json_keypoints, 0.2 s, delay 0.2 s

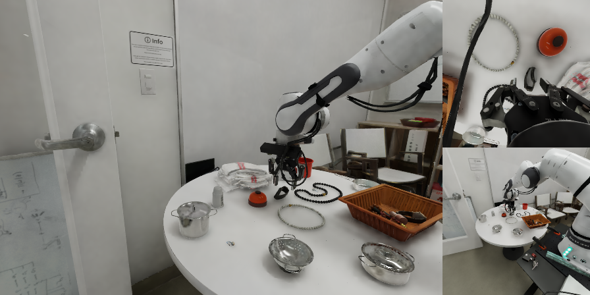R 739 -125 55, -2 1 -100, 100 0 -2, 61. Camera 430 639 403, 61 -75 -25, -78 -63 1
{"arm": {"points": [741.0, -126.0, 174.5, 698.3, -124.6, 55.2, 779.4, -124.9, 53.8]}}

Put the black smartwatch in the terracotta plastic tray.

{"arm": {"points": [749.1, -125.9, 148.8, 708.0, -124.3, 28.8, 789.9, -127.7, 28.7]}}
